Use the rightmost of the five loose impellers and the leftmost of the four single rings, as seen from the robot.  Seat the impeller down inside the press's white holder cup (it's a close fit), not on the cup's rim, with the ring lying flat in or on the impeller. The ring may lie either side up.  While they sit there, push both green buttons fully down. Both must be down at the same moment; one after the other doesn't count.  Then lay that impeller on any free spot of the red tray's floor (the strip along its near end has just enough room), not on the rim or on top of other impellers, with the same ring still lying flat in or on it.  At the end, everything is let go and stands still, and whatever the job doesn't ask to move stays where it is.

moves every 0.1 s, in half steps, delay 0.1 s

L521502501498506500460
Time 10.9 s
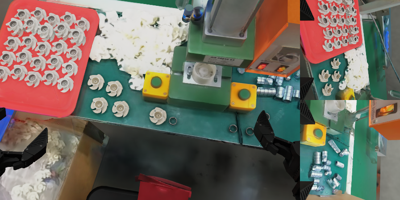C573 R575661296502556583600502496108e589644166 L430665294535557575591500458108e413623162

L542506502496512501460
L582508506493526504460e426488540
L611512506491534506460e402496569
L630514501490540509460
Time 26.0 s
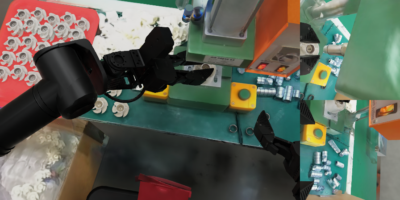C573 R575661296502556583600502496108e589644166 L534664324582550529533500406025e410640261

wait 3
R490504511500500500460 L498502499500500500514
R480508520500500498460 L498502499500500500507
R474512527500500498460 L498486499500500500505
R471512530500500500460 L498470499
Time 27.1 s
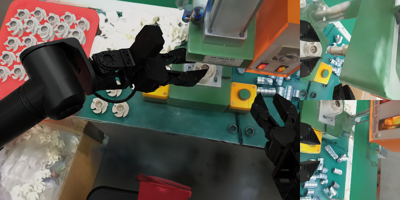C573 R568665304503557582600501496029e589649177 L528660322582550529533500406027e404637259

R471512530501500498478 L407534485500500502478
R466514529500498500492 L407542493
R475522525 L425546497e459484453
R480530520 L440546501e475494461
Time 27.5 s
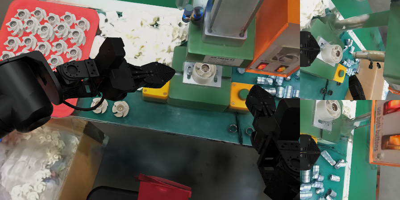C573 R562668310503556583600500496000e587651183 L510666319582549529533501406000e391631249

R486534510 L468540498
R493532504 L486536502
R498526499 L498526499
R499522496 L501518498
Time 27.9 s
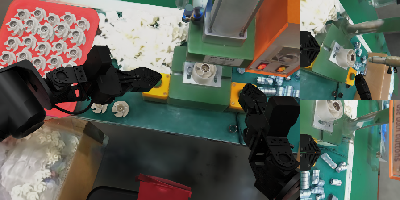C573 R561674312503556583600500496000e587651183 L504674320582550529533501406000e388631245

R500518498 L501514498
R500518498 L500514498
R497514497 L500512498
R497510497 L500512498
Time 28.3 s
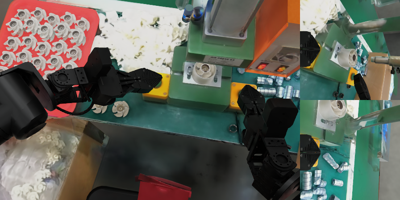C573 R561676313503555583600500496000e587651182 L505675320582549529533501406000e389632244

R497510497 L497512497
R499510496 L497512497
R499510494 L497512497
R497510495 L497512497
R497510497 L497512497
R499510496 L497512497
R499510496 L497512497
R497510497 L497512497
R497510497 L497512497
R499510494 L497512497
R499510494 L497510497
R499496494 L497492497
R499480496 L497472497
R499466488 L516452500500500500531
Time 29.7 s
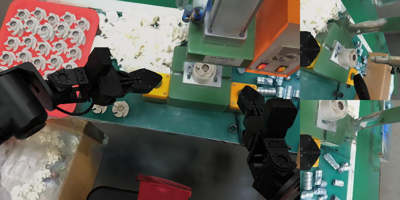C573 R560675312503556583600500497000e587651182 L504675319582550529534500406000e389632245

R501456481 L538440503502500500531
R499464465500502500531 L568436501501500498526
R501470456500502500531 L587434500503502497510
R499480463500500500525 L596446504
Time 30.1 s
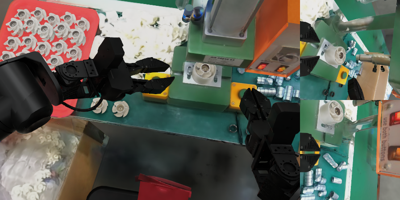C573 R560668307503556583600500496013e586651181 L513665320581551529534499406030e394634250

R501488473500500500510 L595458515e585540550
R502496485 L579478519e578532540
R502500493 L563486521
Re515494502 L535504516
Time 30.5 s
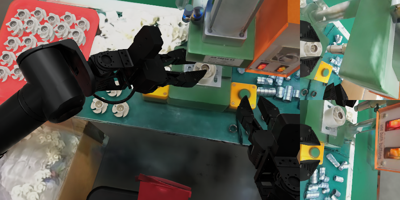C573 R560666302503556583600500496031e586649176 L530660322582550529533500406031e408640258

Re516494504 L518512508
L507508504
L506498500
L502494501
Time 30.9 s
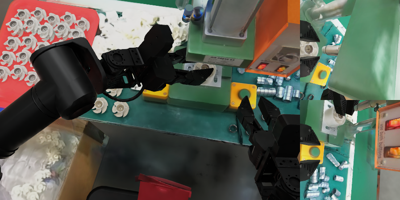C573 R560666302503556583600500496031e588649176 L534662324582550529533500406031e412641260

L502494501
L502494501
L502494500
L502494500
L502494500
L502494500
L502494500
L502494500
L500496502
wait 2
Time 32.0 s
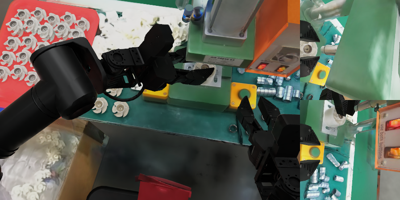C573 R560666302503556583600500496031e588649176 L534661324582550529533500406031e412642260

L500504500
L500510502
L500518500
L500518498
L500514498
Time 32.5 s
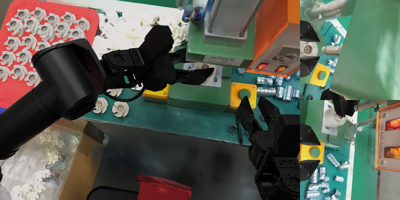C573 R560666302503556583600500496031e588649176 L534663324582549529533500406031e412642260

L500510500
L500508500
L500506498
L500504498
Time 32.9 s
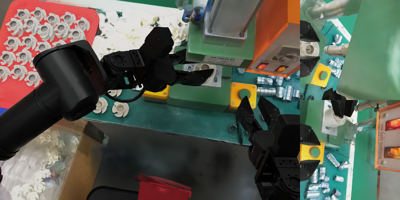C573 R560666302503556583600500496031e588649176 L534664324582549529533500406031e412642259

hold
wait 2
L500502500498500500469
L500502500498500500469
L500502500500500500476
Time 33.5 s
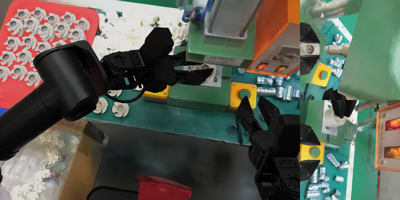C573 R560666302503556583600500496031e588649176 L534664324582550529533500406025e412642259

L500502500500500500476
L500502500500500500476
L498494500
L500486500
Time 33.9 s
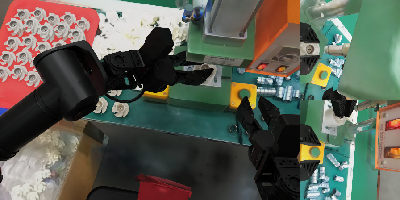C573 R560666302503556583600500496031e588649176 L534664324582549529533500406025e412642259

L500472500
L500464502
L500466502
L500474502
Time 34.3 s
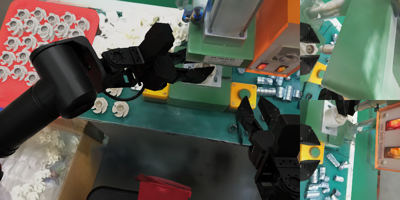C573 R560666302503556583600500496031e588649176 L534660323582550528533499406025e412641261

L500486502
L500492502
L500496500
L500496500
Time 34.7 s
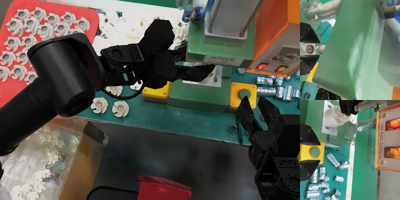C573 R560666302503556583600500496031e588649176 L534658323582550529533500406025e411641261

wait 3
L483498492
L466496482
L436498469
L417496459
L403506469500494502490
